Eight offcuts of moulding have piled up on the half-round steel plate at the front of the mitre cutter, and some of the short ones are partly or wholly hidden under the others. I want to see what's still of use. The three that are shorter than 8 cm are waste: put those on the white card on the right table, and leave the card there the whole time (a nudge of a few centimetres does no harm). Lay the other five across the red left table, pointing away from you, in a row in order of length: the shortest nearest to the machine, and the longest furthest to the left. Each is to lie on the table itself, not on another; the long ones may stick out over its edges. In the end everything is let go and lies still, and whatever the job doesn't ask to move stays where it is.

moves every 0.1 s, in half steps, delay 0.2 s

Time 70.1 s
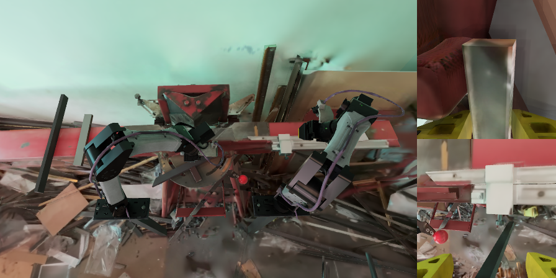C562 R590690350474591533596526504050 L486727351508595529499529404027

R426468468504502513500 L499460490
R422472465504502515500 L502444486
R410470462504502515500 L504428482
R428472466504504515500 L506430485505498495490
R428472464502504514500 L506432489505498495490
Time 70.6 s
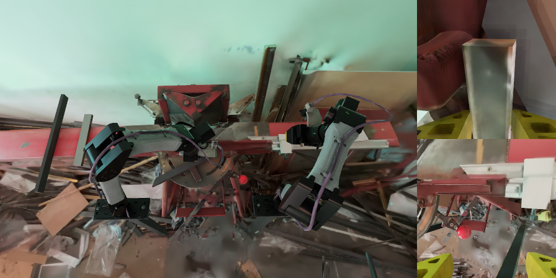C562 R576685344468588536595531509050 L485726349506596527498527404027

R428474466502504514500 L500438488503496496490
R416472461502504514500 L498440488
R434474467502506512500 L499444490504498497490
R442476468500510512500 L499452494505498495490
R447480473501512510500 L501462496505498495490
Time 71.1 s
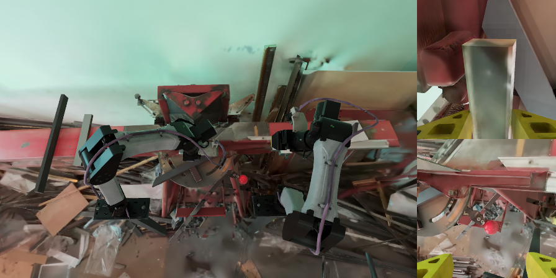C562 R559679337461584538592536516050 L486718347506596527497527404027

R449482475501510508500 L500468500505496495490
R462480483503514504500 L502468500505496495490
R476482495503518504500 L504468501507496493490
R489486505506518503500 L504468503507498493490
R495484507508518501500 L506470503507498493490
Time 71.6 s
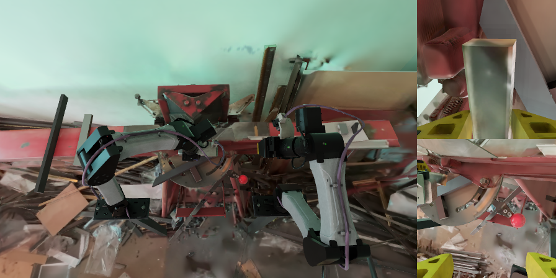C562 R548677330455582535589541518050 L485717346505596526497526404027

R493484505510516501500 L504480503504498497490
R492484503510512501500 L502492502
R493484505510512501500
R493484507510512501500 L496504499
R491484507510512501500 L498504500
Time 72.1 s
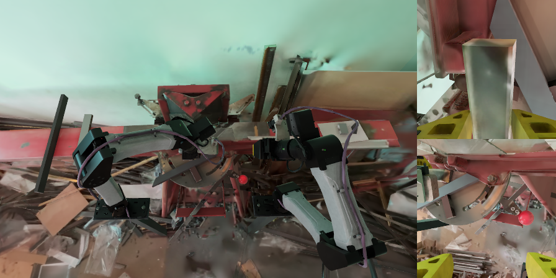C562 R545676329455582535589542516050 L486713346508595529500529404027

R495482509512512502500
R502482512512514502500 L500504500
R506484515512514502500 L500504500
R506484513512510504500 L500504500
R504484513512508504500
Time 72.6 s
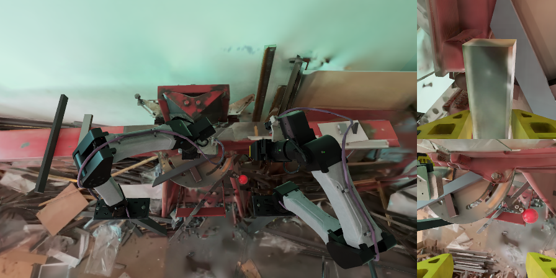C562 R542676328456583535590542515050 L486713346508595529500529404027

R505484511512506504500
R503486510510506501500
R503490508506504501500
R501494506
R502496502
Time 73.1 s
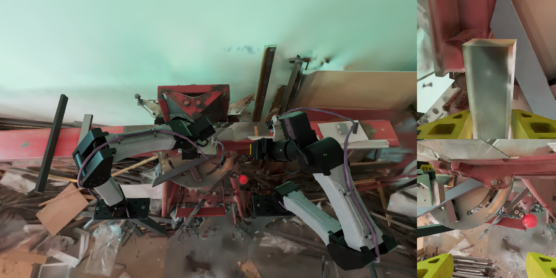C562 R543675329456581540590542513050 L486713346508595529500529404027

R500496500
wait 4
R484506498500498498500 L489488494500496500490
R468516496499496496500 L477474489500492500490
R444530495495494491500 L450468479500484500490
R437546502492498487500 L427462470500476498490
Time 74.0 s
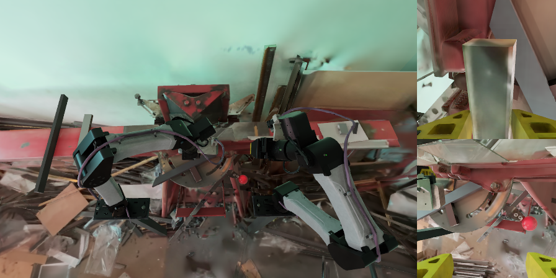C562 R542674329456580540590542515050 L486713346507595529500529404027

R436554508488504484500 L414462466500474498490
R436556514490506483500 L403472469500470500490
R434552511492504483500 L400482475500468502490
R430552507494500481500 L392488477499464504490
R453540506496502485500 L419492485499472504490
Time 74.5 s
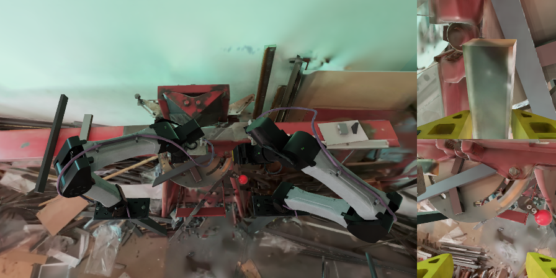C562 R528681326459586531591536522050 L474707341506595530511529405027

R451536504498500486500 L421490489500472502490
R445534503498496486500 L414492491498470502490
R430538499496492481500 L397492488498466502490
R445526501498494486500 L421490487500474502490
R445524503498494486500 L423492490500474502490
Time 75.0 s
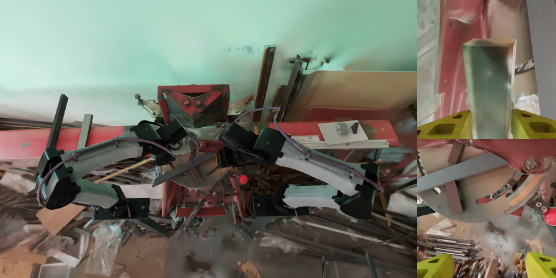C562 R516690326469592524593526525050 L459705339500595530528529409027

R441522500500492486500 L420494493497472504490
R426532498499488480500 L402496497497466504490
R450532497498490484500 L426494492497476504490
R454536498498490484500 L428496492498476502490
R454538500500488482500 L426496498496476503490
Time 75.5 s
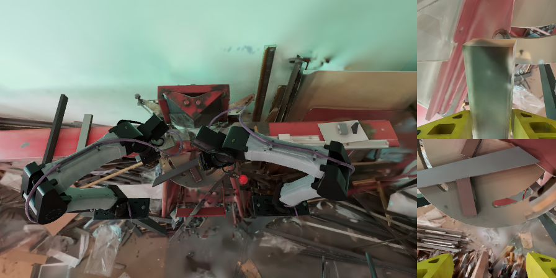C562 R502696326477595519594517531050 L444703340495595530546529416027

R436548497499486478500 L409496502496470501490
R444568497499482474500 L407494504496470501490
R458578498499482474500 L409494504496472501490
R471576502501482476500 L419496503496474499490
R485564504502486482500 L422496510496476499490
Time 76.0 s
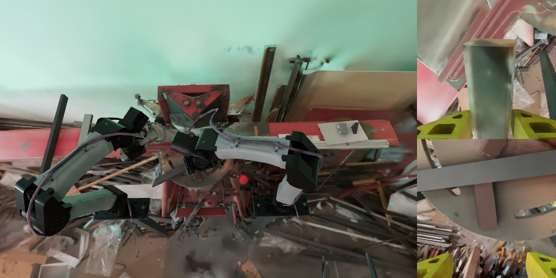C562 R490705326485598515593508537050 L428701342487595528563530429027

R494552503504488486500 L425492516496476497490
R500542502504490488500 L429490521498476498490
R506534499504492488500 L431488531501476496490
R513530496502492488500 L432488537503476496490
R517524494502494488500 L434488542504476497490
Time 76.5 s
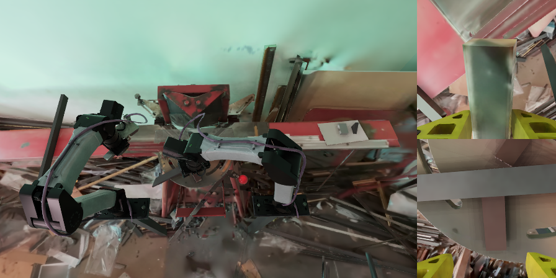C562 R485714327490598514591504542050 L411701345481596521578528444027

R521524493500494486500 L433490548506476497490
R523524493500494486500 L433492552506474497490
R523524491500494486500 L430494553506474499490
R521522493500496486500 L430502557506474499490
R517516494499498490500 L432508557506472499490
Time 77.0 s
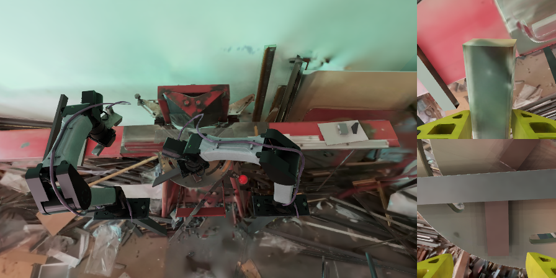C562 R485716327490598515590503544050 L394701353477596514589527463027

R510508497499500494500 L430512559508472499490
R508502499 L452506544508478499490
L456516541510478499490
L456528541508474499490
L447544549508470499490
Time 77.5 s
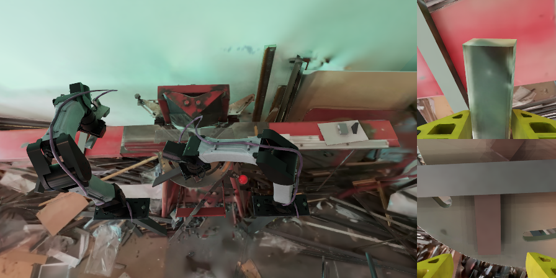C562 R487718326494599514589499545050 L383705362476596511594526477027

L458532539508476501490
L467538532510476503490
L472540527510476503490
L472552525508474503490
L476548513504478503490
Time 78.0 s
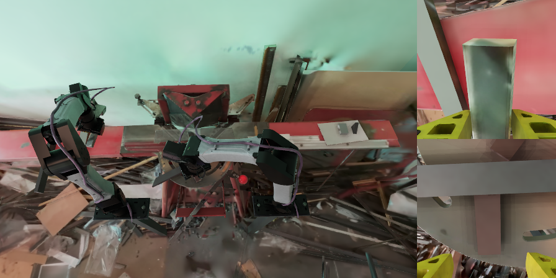C562 R487718326494599514589499545050 L378713368475597508596526489027

L483542504504482503490
L488536498504484503490
L490536497502486502490
L491534495500488500490
L493530495500492500490
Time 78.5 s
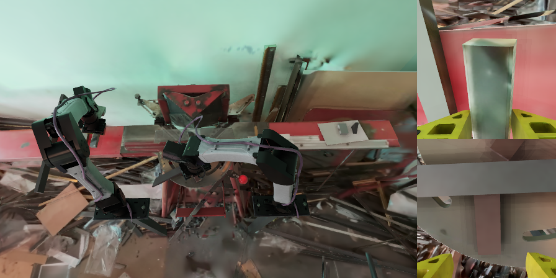C562 R487718326494599514589499545050 L375722371474596508596526499027

L493526493500494502490
L493524491
L493522491
L493522491
L495522491
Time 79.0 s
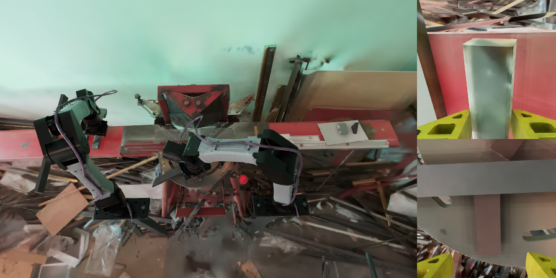C562 R487718326494599514589499545050 L375726371474596508596526501027

L495518489500496500516
L495514489498496500516
L495510489498496500514
L495508489
L495508489
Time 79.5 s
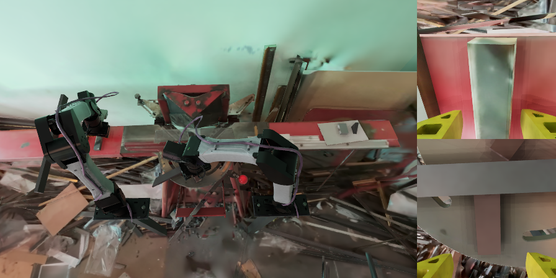C562 R487718326494599514589499545050 L375728372473596508596527501041

L495508489
L497508490
L499506490
L499504494
hold
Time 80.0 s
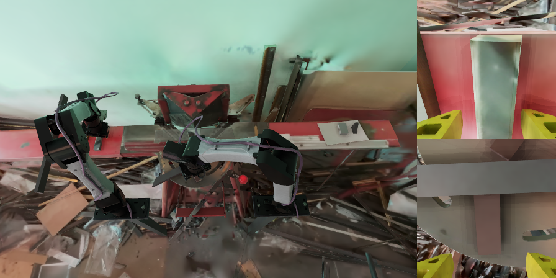C562 R487718326494599514589499545050 L374729371473596507596526502041

hold
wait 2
R498516500 L500482500
R498532500 L500464500
R498552502 L500440500
R491566505 L499416506
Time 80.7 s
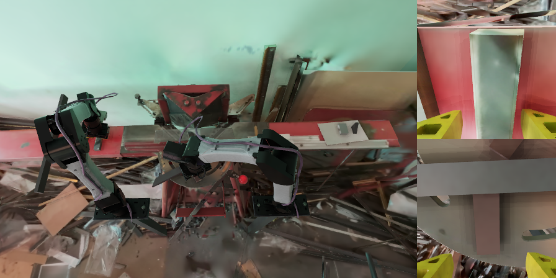C562 R487719326495599514589498545050 L374730370474596506596526503041

R487564506 L503398504508498497500
R483556506 L510394497511498491500
R481538506 L529400480512498483500
R481528506 L545408468513498478500
R487520504501498504484 L562418458514500474505
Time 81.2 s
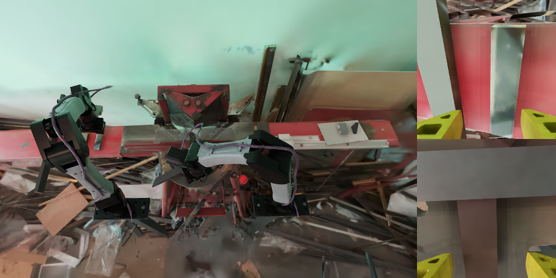C562 R488728326496599514589497545050 L374718370475597507597525504041

R492518503500498502484 L571424453516500472505
R494514503500498500491 L578434448516500470500
R494512503 L562458458509500475500
R494512503 L564464458510500473500
R494512503 L568464457510500471500
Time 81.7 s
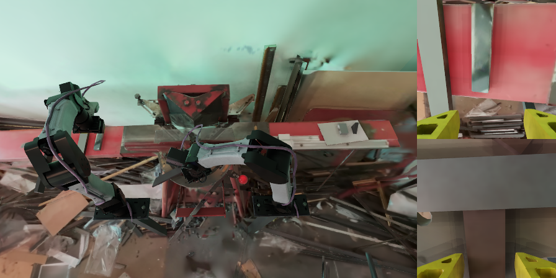C562 R487730326494599515589499545035 L384703361487598516599512507046

R496510501 L580456446514502468500
R496504501 L564458460514502474500
R496500501500500502465 L566458460516502472506
R496498501500500500465 L570462457514502470506
R498500500500500500478 L580458446517504466500
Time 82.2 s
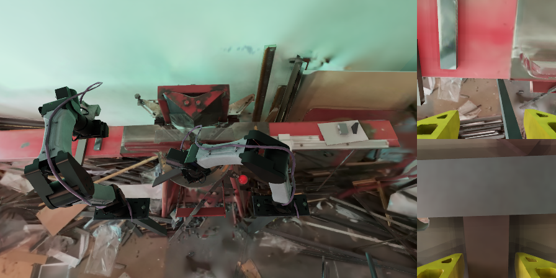C562 R487732326494599514589498545029 L393697355499598522600500508047

R500500500500500500477 L566462458514504474500
R500500500500500500477 L566462458514504472500
R498500500 L570462457514504470500
R500500500 L582458448516506468500
L566462458514506474500
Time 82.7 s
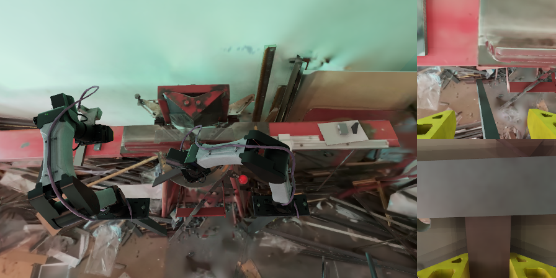C562 R487732326494599514589499545023 L402691347511595530599486507051

L568462459514506474500
L575462455512506471500
L584456447516508470500
L568462457514508474500
R500490500 L571464455512508473500
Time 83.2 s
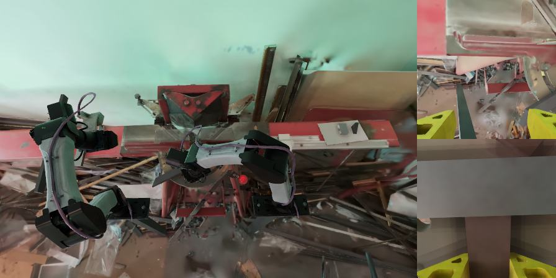C562 R487732326494599514589499545023 L412685339523590538596473505051

R500482500 L575464454512508473500
R500476500 L579460450514510474500
R498478502 L564466460511508479500
R500462500 L551474468507506481500
R500450500 L539478479504504484500
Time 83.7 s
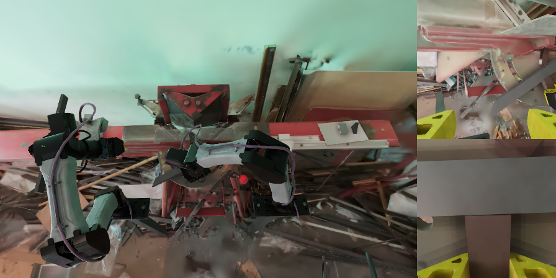C562 R486731326495599514589498546023 L424678329534582546593463499051

R500442500 L537476481506504487500
R502440500 L535476480510506487500
R504448501 L528478486508504489500
R504450499 L521480491507504491500
R504456499 L517482492507504493500
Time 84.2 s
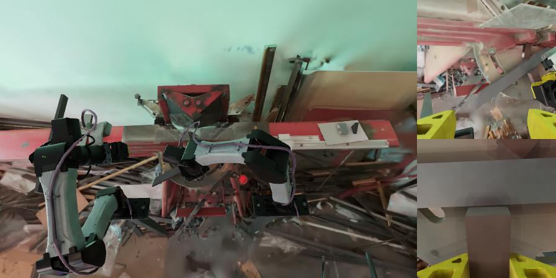C562 R486726327495599514589498546023 L428677327538581545591458499051

R502454500 L515484494509504495500
R502454500 L515482494509506495500
R502452500 L513484496509506495500
R502452500 L510486497507506495500
R502458500 L508488499506504497500
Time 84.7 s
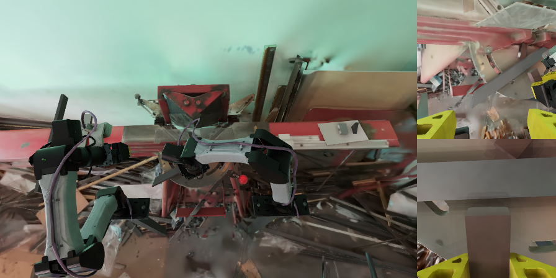C562 R486722327496599514589497546023 L429676326539580546590457499051

R502466500 L506490499506504499500
R502470500 L502492500
R502472500 L500496502
R500472500501500506490
R500472500501500506490
